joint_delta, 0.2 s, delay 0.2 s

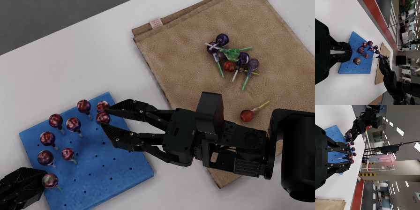R joints -33 -42 73 -92 -50 -16 -6, 509 -4 101, 71 69 -17, 68 -73 -11, 24. L joints -20 41 -28 -86 10 16 -53, 491 147 27, 28 -73 -62, -94 -34 -3, 0. Camera 236 38 745, 36 -19 -91, -46 -89 0

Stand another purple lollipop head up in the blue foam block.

R498514506533513485522476 L505501493509494504503500
